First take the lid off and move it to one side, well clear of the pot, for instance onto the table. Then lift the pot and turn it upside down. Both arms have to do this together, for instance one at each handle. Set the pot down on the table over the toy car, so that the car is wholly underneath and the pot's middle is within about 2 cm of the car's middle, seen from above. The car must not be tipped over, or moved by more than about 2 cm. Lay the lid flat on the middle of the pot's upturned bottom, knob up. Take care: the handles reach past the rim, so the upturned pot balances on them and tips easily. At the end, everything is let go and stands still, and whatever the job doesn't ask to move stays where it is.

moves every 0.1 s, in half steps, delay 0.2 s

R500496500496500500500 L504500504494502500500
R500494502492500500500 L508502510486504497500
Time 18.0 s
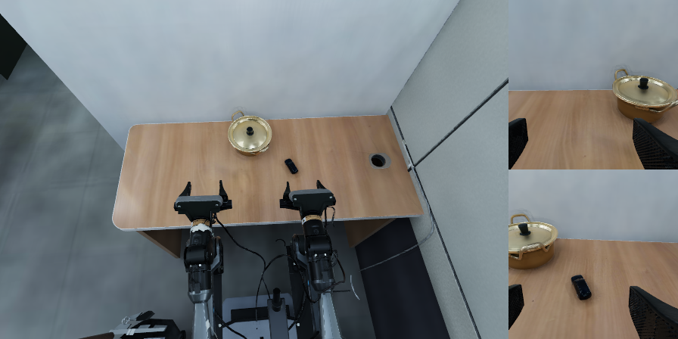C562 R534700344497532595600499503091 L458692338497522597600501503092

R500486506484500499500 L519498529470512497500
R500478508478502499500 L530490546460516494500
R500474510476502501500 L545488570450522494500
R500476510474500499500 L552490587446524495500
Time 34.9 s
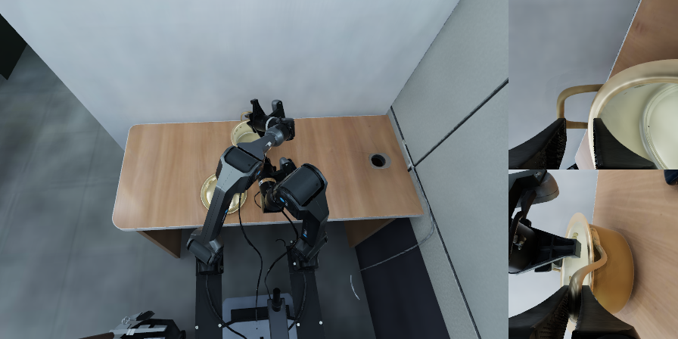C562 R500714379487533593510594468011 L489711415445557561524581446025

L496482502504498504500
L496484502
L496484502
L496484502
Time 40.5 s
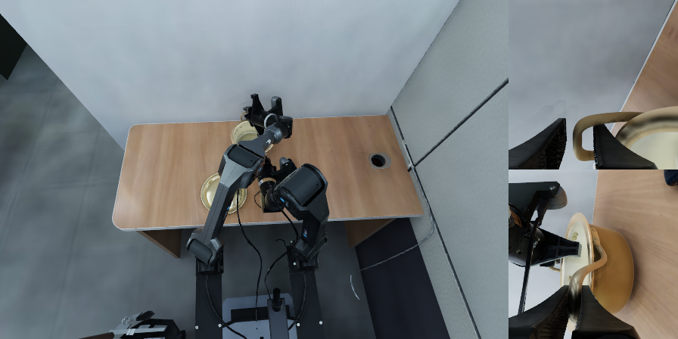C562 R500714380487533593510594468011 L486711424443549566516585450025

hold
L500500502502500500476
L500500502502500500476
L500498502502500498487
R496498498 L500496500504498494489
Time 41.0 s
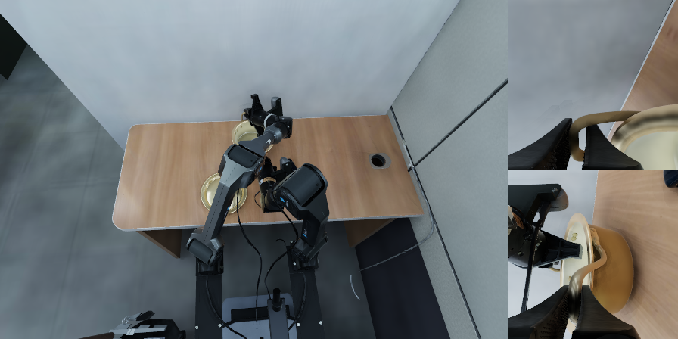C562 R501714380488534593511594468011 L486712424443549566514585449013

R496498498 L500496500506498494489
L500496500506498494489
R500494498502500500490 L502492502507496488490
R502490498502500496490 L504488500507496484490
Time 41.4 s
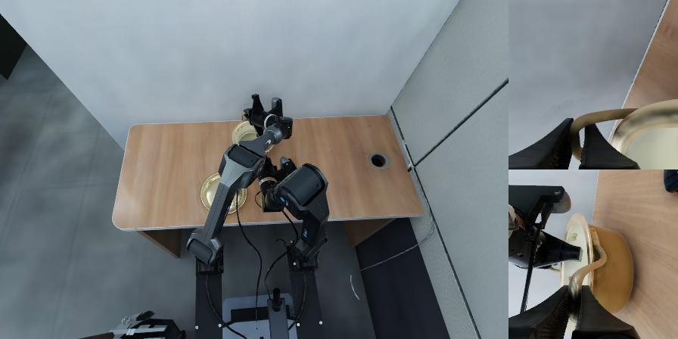C562 R501714380488534593512594468011 L486712424443549566512585448012

R510480500507498484490 L510476502511496473490
R516470501511498475490 L514466503516494463490
R526456503516498461490 L520452503521494449490
R534448504518498451490 L526444503523492439490
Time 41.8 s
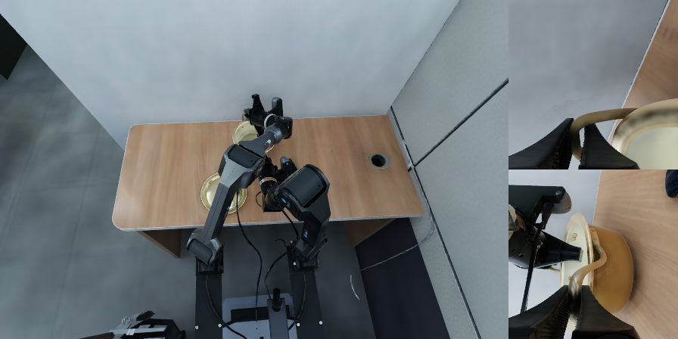C562 R502713380489534594516593468011 L487711424444550566515585449012

R542440506521498441490 L534440504523492429490
R544436504521498435490 L540442506524494423490
R544438504519498431490 L542446504522494419490
R544438504517500429490 L544450504522496417490
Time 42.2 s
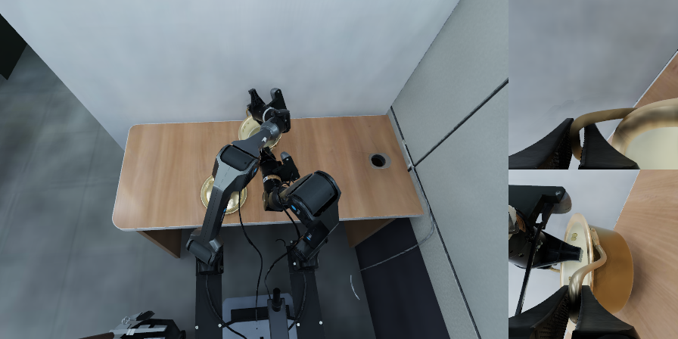C562 R507705381496527596541588477011 L491704424457557570538582457012

R542438502517500429490 L548452506520496417490
R540438502515500429490 L550454506518498415490
R538438502515502429490 L552454507516498415490
R536438500515502429490 L552456507514500415490
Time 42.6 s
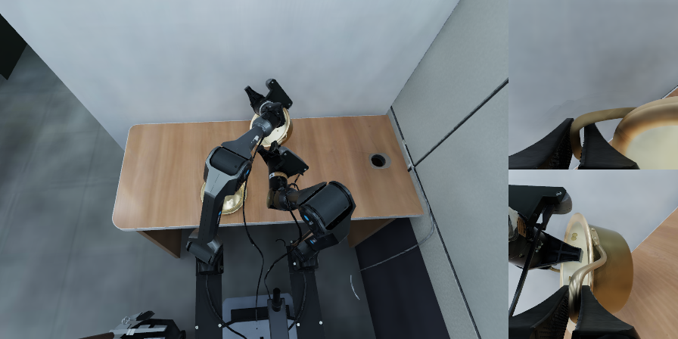C562 R515697381503519598572568484011 L497698425480562576567565464011

R534440500515502429490 L554456507514500415490
R532438502515502429490 L554454507512500414490
R530436501516502427490 L554452507512500412490
R526436501516502427490 L554448509512500412490
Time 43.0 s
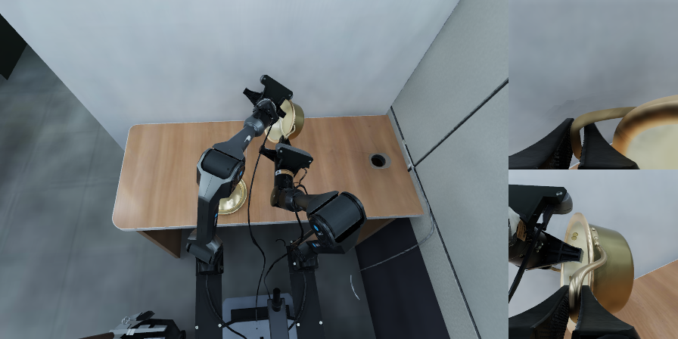C562 R521689382509512599592536487011 L505694425504561579587537467011

R520436499516502427490 L552448509510500412490
R518436499516502427490 L550446506510502412490
R516436499516502427490 L548442506510502412490
R514434499516502425490 L546440506510502412490
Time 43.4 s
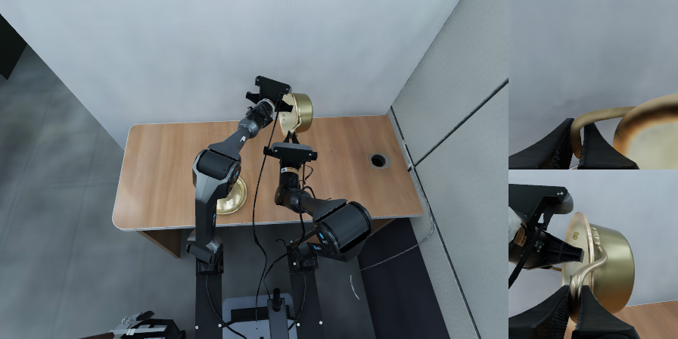C562 R526683382513504599599499487011 L514691426528551581594503466011

R510438498516504427490 L544440506510500412490
R508442498516504427490 L546444504508502412490
R504446498514502427490 L542444506506502412490
R500444500514502427490 L538440506506502412490
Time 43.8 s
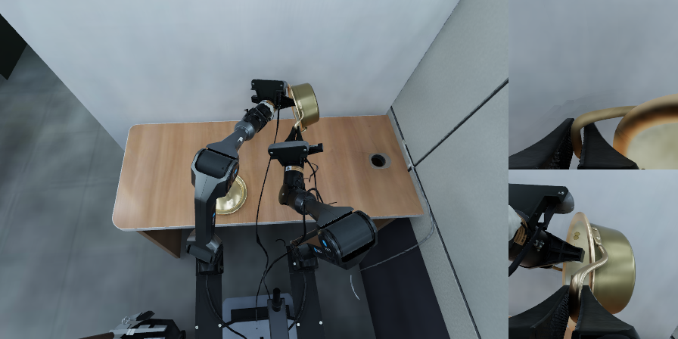C562 R530676382513495599591460486011 L522686427547533582587468463011

R496448498514502427490 L534440504506504412490
R494454496514502427490 L532444502504504412490
R492458496511502428490 L530446499504504414490
R492460494511502428490 L526446499502504414490
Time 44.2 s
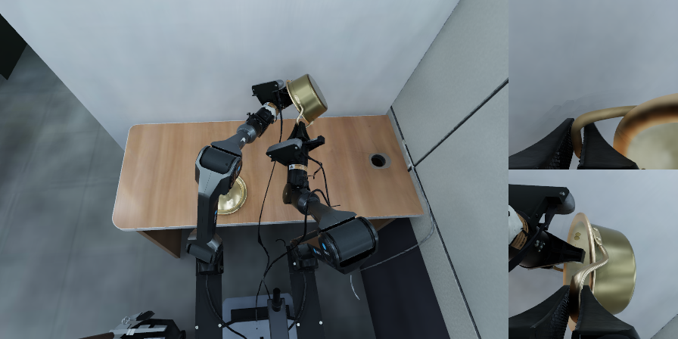C562 R531670382511487599568428483011 L529681427557509581567437460011

R490466494511502438490 L520450499502504424490
R490470494511500446490 L516452499503504432490
R490474494510500462490 L508458498503504448490
R490476492509498474490 L504462498502502458490
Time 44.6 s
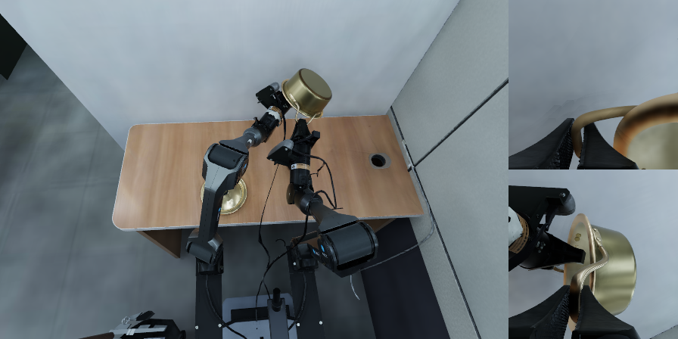C562 R531667382506482598536409481011 L534677427558486580539418458011

R492478494509498486525 L498468500501502472490
R492480494508496494525 L498472500501500480490
R494484496508496498519 L494474502501498484491
R496486498506498496500 L494476500504498490492
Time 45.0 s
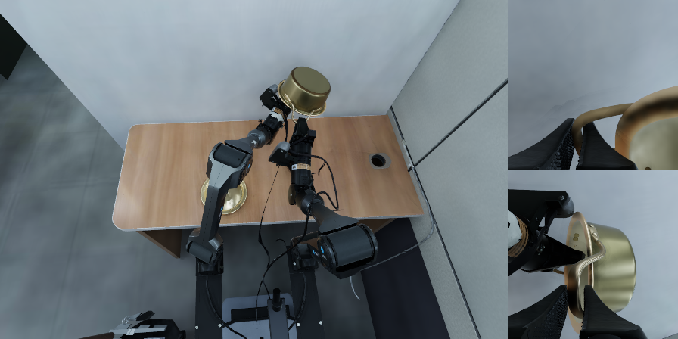C562 R531665381504480598524405480024 L536675427556477579524413458010

R498486498506500494500 L496476498506498492492
R500486498506502494500 L496476498506498494492
R500486498506502494500 L496476498506498494492
R500488490506502494500 L498476498506498494492
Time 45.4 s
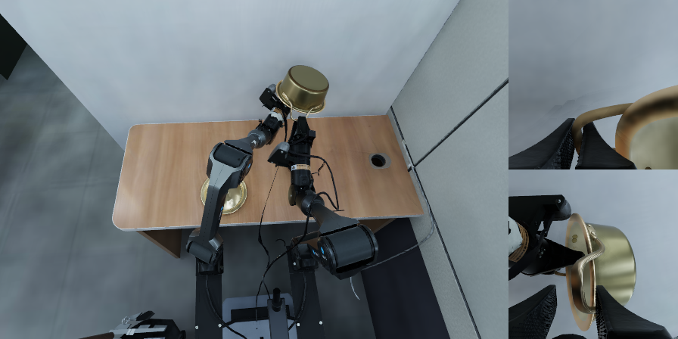C562 R530665381502480598525405480034 L535675428555477580521411459009

R501490482506502494500 L496476498506498494492
R501492472506502494500 L496476498506498494492
R502490464508502494500 L498476498506498494492
R502490466508502494500 L496478498506498494492
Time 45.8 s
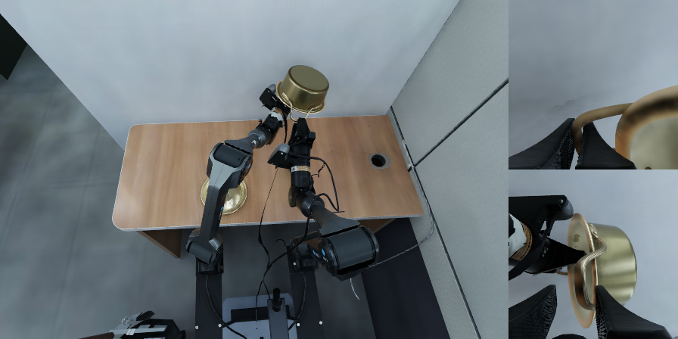C562 R530666380502480598525405480034 L535675428555477580521411459009

R503488472508504494500 L496478498506498494492
R503484482508504494500 L496476498506498494492
R504482490508504494500 L496476498506498494492
R504480494508504494500 L498478498506498494492
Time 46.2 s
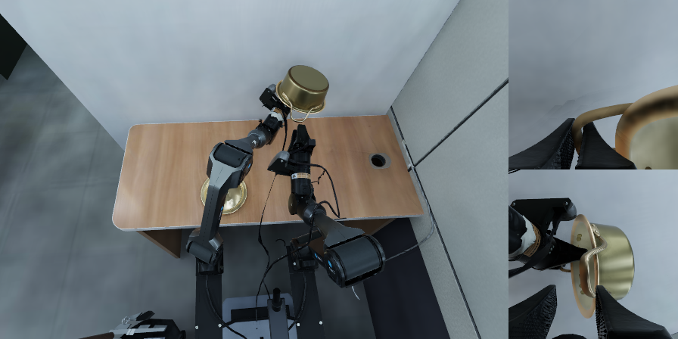C562 R529667375501481598525405481034 L535675428555476580521411459009

R504480496508502494500 L496476498506498494492
R502482496508502494500 L496476498506498494492
R500484496508502494500 L496476498506498496492
R502484496508502496500 L496476496506498496492
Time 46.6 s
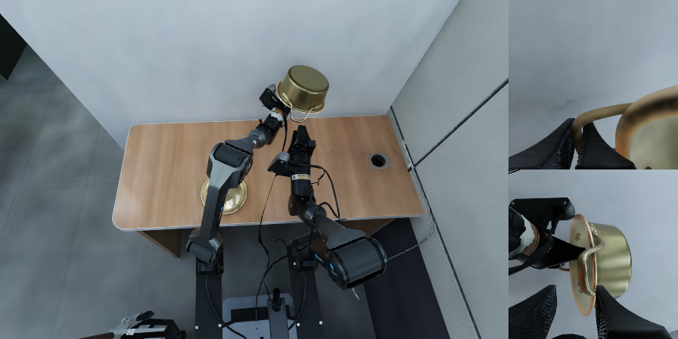C562 R530667375502480598525405480034 L535675428555476580521411459009

R502482496508502496500 L496476496506498494492
R502482498506502496500 L496476498506498494492
R502482498506502494500 L496476496506498496492
R502484498506502494500 L496476496506498496492
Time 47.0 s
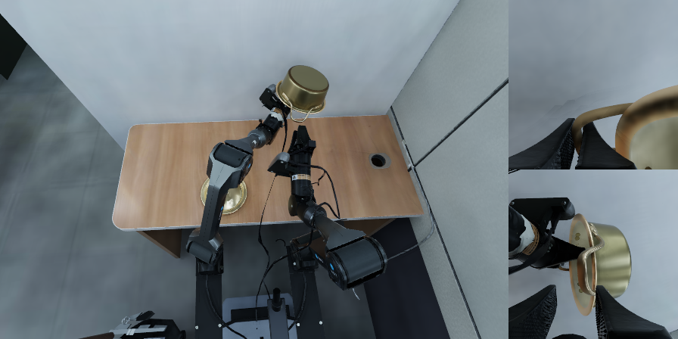C562 R530667374502480598525405480034 L535675428555476580521411459009

R500486498506502494500 L496476498506498494492
R500486498506502494500 L496476498506498494492
R500486500506502494500 L496476496506498496492
R502486500506502494500 L496476496506498496492
R502486498506502494500 L496476498504498494492
R500486498506502494500 L496476498506498494492
R500486500506502494500 L496476496506498494492
R500486498506502494500 L496476496506498496492
R502486498506502494500 L496476498506498496492
R502486500506502494500 L496476498506498494492
R502486500506502494500 L496476498504498494492
R500486498506502494500 L496476496506498496492
R500486498506502494500 L496478496506498496492
R500486498506502494500 L496476498506498494492
R506486500504500502500 L504474494506500490492
R510486500500500510500 L510472492507504484492
R516486501491496528500 L527468489509508474492
